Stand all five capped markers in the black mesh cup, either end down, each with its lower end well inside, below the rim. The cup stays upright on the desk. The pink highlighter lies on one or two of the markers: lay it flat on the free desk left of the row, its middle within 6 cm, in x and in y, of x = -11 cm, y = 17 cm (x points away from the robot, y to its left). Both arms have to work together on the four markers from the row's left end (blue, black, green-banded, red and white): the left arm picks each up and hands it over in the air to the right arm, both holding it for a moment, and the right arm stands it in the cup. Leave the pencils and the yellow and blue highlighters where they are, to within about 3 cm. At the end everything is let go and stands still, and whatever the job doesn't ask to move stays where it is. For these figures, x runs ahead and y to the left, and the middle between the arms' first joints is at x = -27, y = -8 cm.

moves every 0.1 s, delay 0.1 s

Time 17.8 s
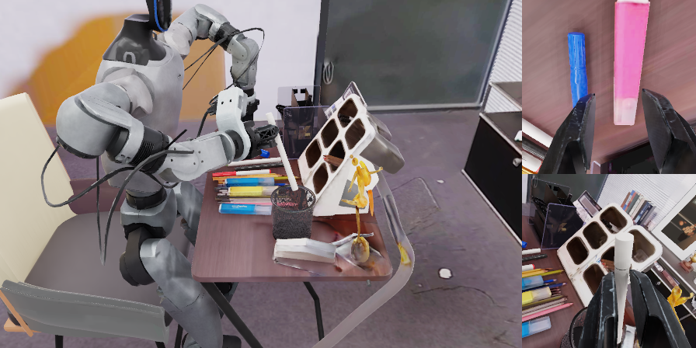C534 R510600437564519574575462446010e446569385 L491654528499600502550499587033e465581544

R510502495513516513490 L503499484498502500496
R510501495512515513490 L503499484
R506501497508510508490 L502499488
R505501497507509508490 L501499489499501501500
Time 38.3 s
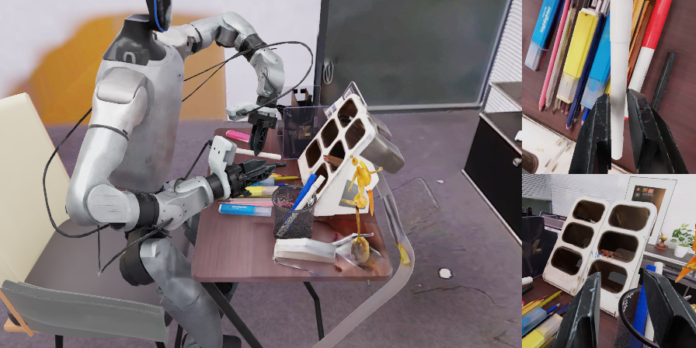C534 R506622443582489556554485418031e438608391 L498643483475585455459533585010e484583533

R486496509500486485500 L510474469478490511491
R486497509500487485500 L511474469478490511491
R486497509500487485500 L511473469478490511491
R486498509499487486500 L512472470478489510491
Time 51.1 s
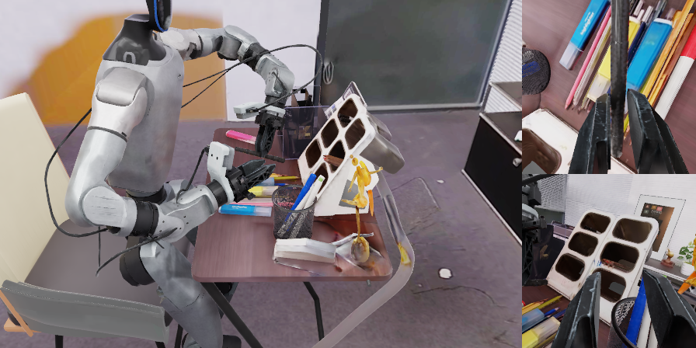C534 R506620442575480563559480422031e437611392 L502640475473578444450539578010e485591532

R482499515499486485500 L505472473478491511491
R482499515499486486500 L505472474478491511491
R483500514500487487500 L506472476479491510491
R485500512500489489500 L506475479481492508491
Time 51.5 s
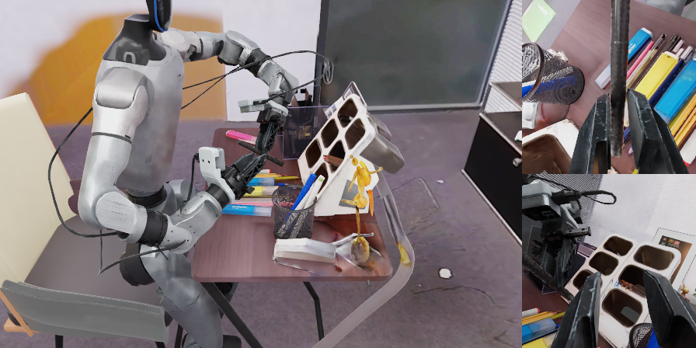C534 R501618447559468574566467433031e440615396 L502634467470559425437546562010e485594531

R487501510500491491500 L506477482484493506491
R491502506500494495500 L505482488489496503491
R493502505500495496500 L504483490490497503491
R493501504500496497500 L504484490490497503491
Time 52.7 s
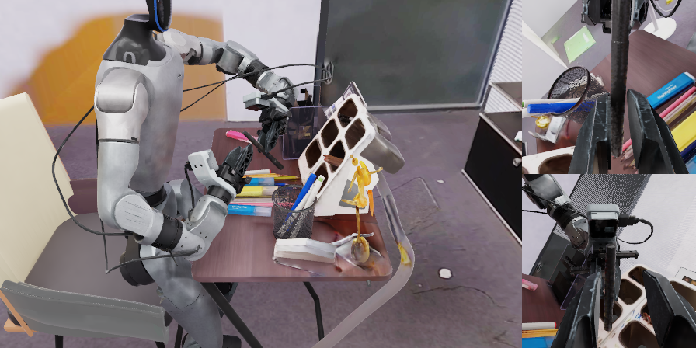C534 R494618453538460583570453446031e445619401 L504627459473537411425550544010e484599530

R501500498 L502490497496499500491
R501499498 L503491498497499500491
R501499498 L503491498497499500491
L503490498497499499491
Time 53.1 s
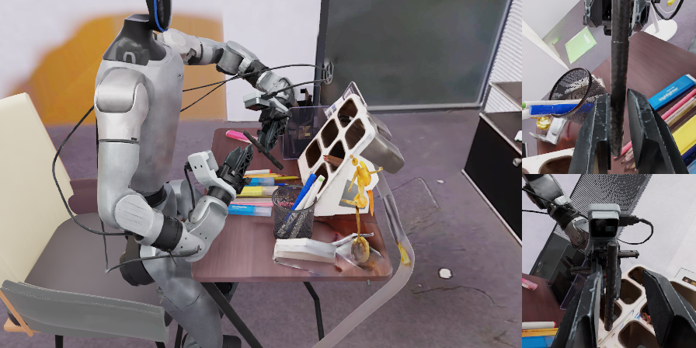C534 R494618452539459583569454445031e445620401 L504627459473536411425550543010e484599530

L502492498
L501495499
L501497500
L501498500
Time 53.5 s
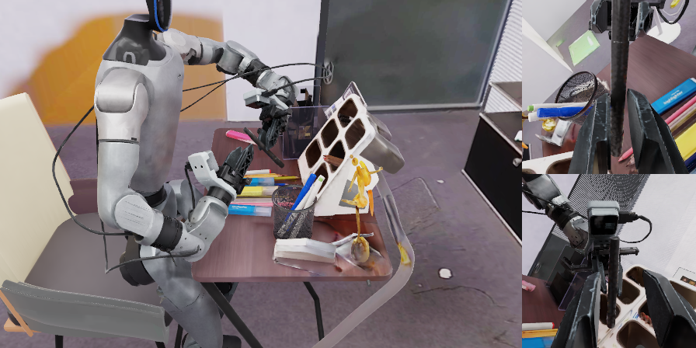C534 R495618452539459582569454444031e445620401 L504625459473534410425551542010e484599530

hold
hold
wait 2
R506498511
R511495522
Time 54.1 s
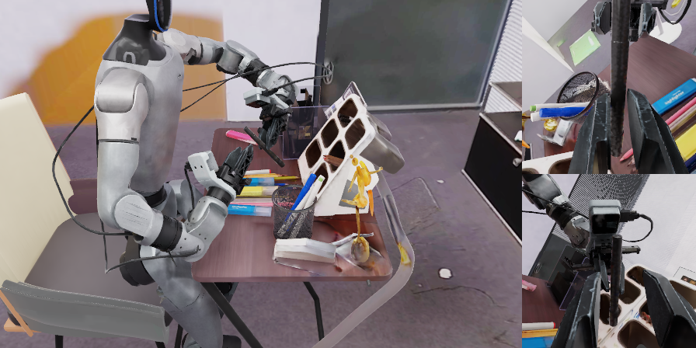C534 R495618453540459582570456444031e445620402 L504625459474534410425551541010e484599530

R512493525
R510491521
R508492515
R506493513
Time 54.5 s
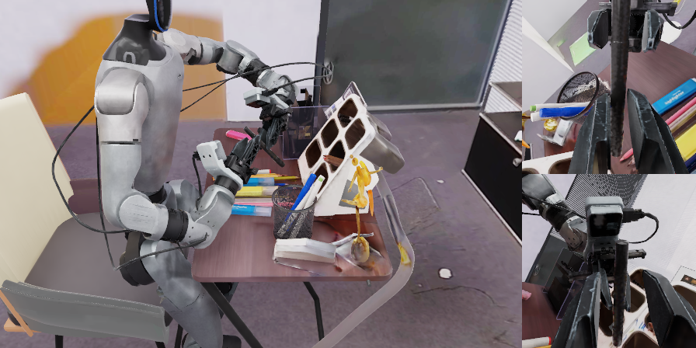C534 R498616460540459582570456444031e446622404 L504625459474534410425551541010e484599530

R504495508499500499468
R502497504499500499468
R501497502499500498483
R500498501499500498490
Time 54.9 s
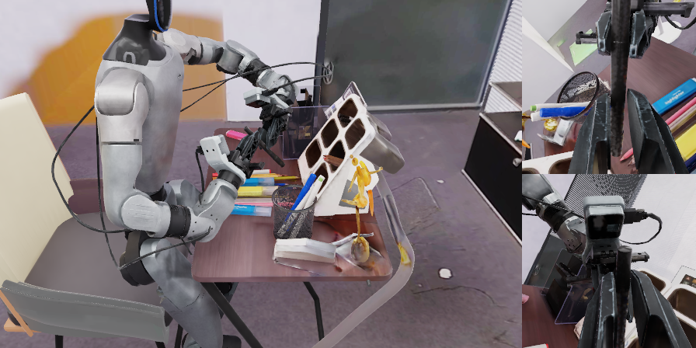C534 R499615462541459582570457444010e447622405 L504625459474534410425551541010e484599530

R500498501499500498490
R500497501499499498490
R500498501
R500498501
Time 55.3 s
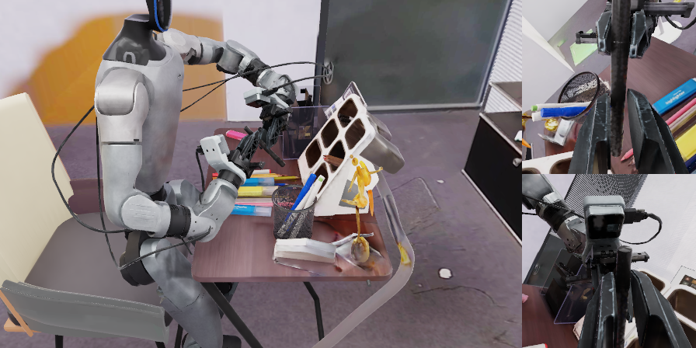C534 R500615462540459582570455444011e447622405 L504624459474534410425552541010e484599530

L499502500500501501516
L499502500500501501516
L500501500500500501512
hold
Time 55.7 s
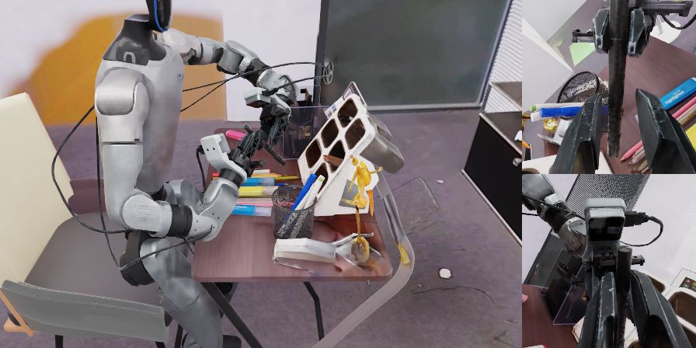C534 R500614462539459583570455445011e447622404 L504625459473534410425551542025e484599530

hold
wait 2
R494495492501502502490 L502499513502501498500
R489490483501503503490 L504498525505502497500
R495487479502508507490 L500505527510505493500
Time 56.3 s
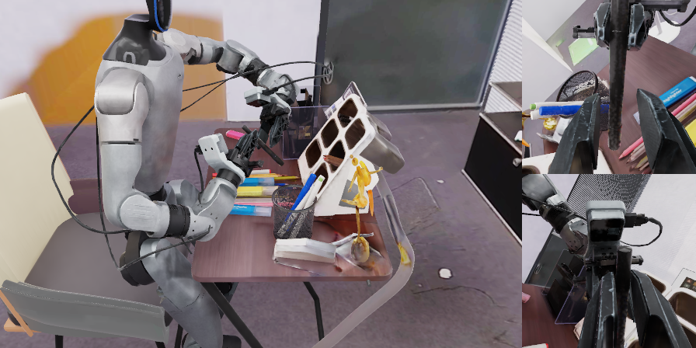C534 R497614460540461583570455445011e444620402 L504625463473537411426550544025e484597531

R506485480503512511490 L496511521514507489500
R512488483503514513490 L492517516517509487500
R514490484503514514490 L490521515519510487500
R514491485503514514490 L491523515520510488500
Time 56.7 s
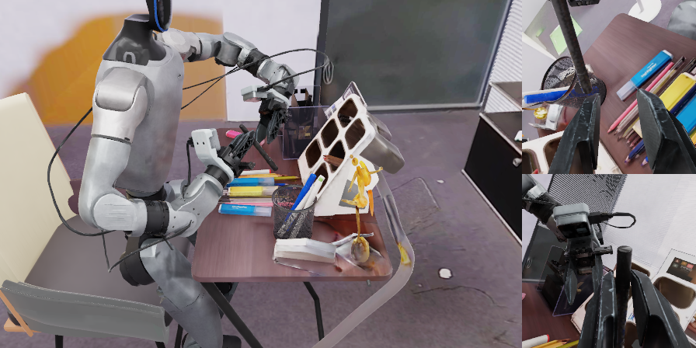C534 R499610454556466576567465435011e437615397 L502629469471555422437551559025e483594533

R514492484503514514490 L491523516520509487500
R514493485502514514490 L491523516520509487500
R513494484502515514490 L492523516519509487500e497498503
R513494485502515514490e489491496 L493522515519509487500e498500502
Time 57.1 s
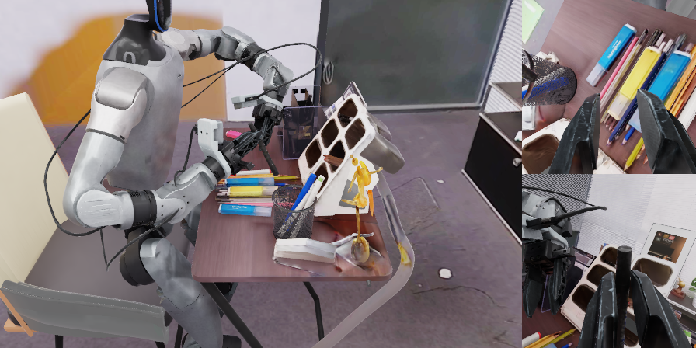C534 R503608449572476565560477424011e433611394 L498636474471575440451543576025e482591534

R512494485502514515490e491492496 L495521515519509486500
R513494484502514515490 L495520516519509486500
R513495484502514515490 L495520516519508486500
R514497484502514515490 L494521517520508486500
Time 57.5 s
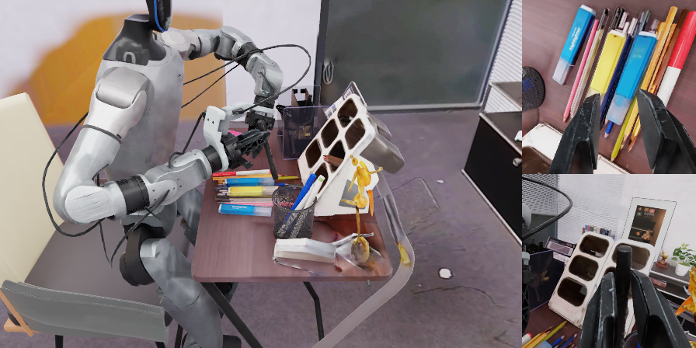C534 R507606444585488551550488414011e432608392 L495643478477589460466531589025e482591535

R514498484501514515490 L494521517520508486500
R517499485501513514490 L495520517519508487500
R517501486501511512490 L496517514516508488500
R515503488500509510490 L498514511513506490500
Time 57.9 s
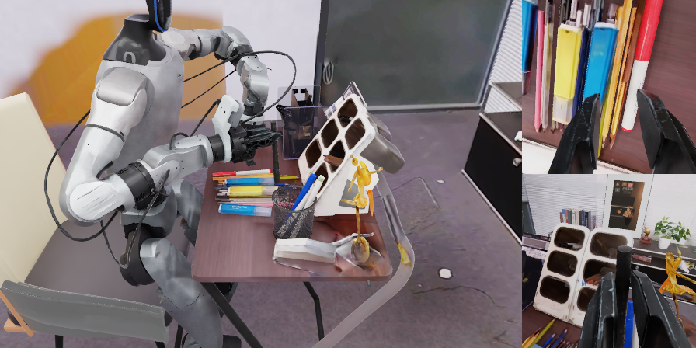C534 R513604440593501538538496407011e437606390 L492649483487598482479515597025e482591534

R513505489500507508490e516493494 L498511509510505492500
R511504491500505506490e514492495 L498509507508504494500
R510505492500505505490 L499508506507503495500
R509505493501504504490 L499507505506503495500
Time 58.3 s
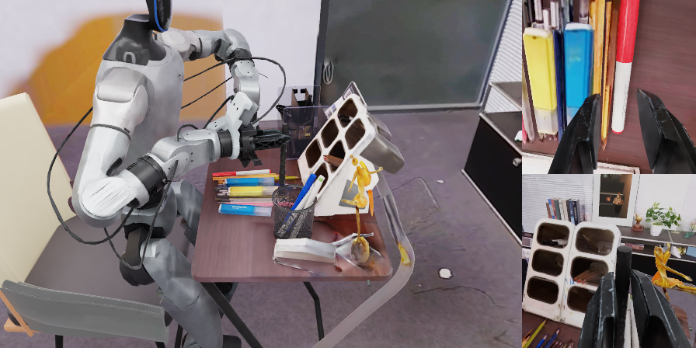C534 R517604438594507532532499405011e442605388 L491652485493599492484507599025e483593533

R507505494500503503490 L499506505505502496500
R507504494500503503490 L499505505504502497500
R507502494499503502490 L499505504504502497500
R507502494499503502490 L499505504504503497500
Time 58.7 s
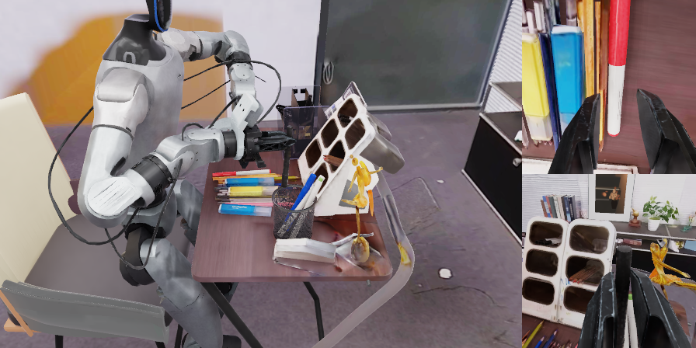C534 R519605437595510531531500405011e444605388 L491653487496600497486503599025e483594533

R506502493499503502490 L499505503504503497500
R505501494500503501490e504495498 L500503502503502497500
R504501495 L500502501
R502500496 L500502501
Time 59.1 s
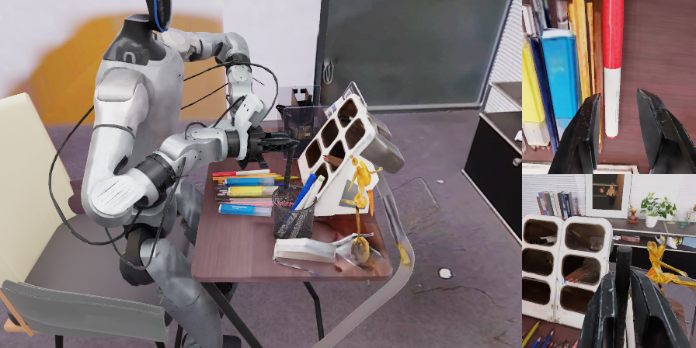C534 R520606436595512529529500404011e445604388 L490654487498600500488500599025e484595532

R502500496 L500502501
R502499496
R502500497
R502500497
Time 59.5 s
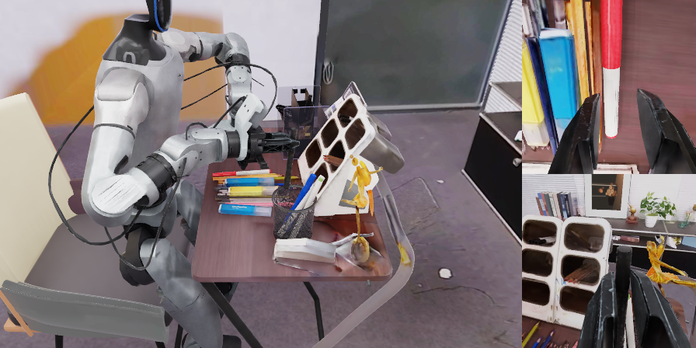C534 R520606436595512528529501404011e446604388 L490655487499600500489500599025e484595532

R501499498
hold
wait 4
R501510500499500502490 L500503501500499501500
R502520501499500503490 L501507502
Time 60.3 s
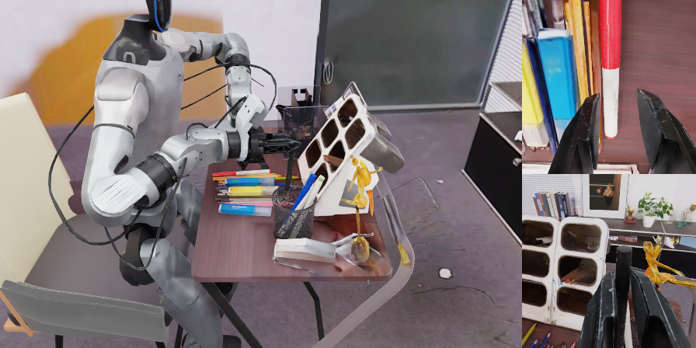C534 R521606435595512527528501404011e446605388 L490655488499600501489499599025e484595532

R502530501498500505490 L501509502
R502532502498500505490 L501509501
R502532502498500505490 L501507501
R501531502498499504490 L502506501
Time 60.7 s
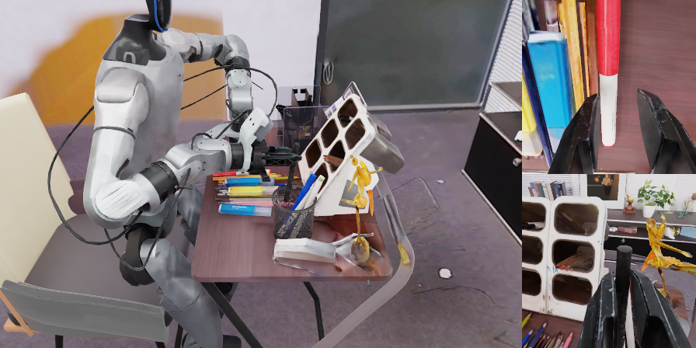C534 R522616435595518526527501404011e445608390 L490658488499600501488499599025e483596532

R501529501498499504490 L501505503
R501526502498499503490 L500504504
R500521502498500503490 L500504506
R500517502 L500503508
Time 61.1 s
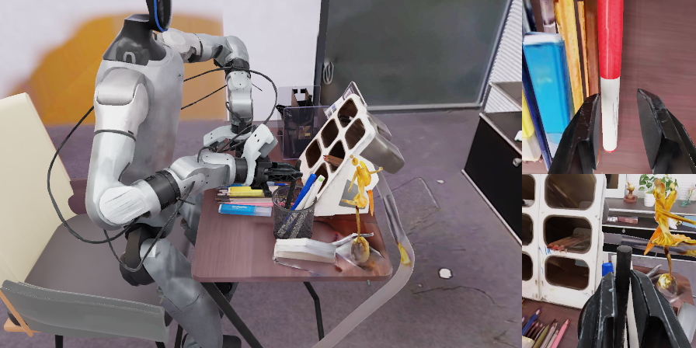C534 R523625435594523526526501404011e445611392 L490659489499600500488500599025e483597532

R499512502 L501504507
R499510503499499501490 L501505506
R498506503 L501507505
R498504503 L501507504
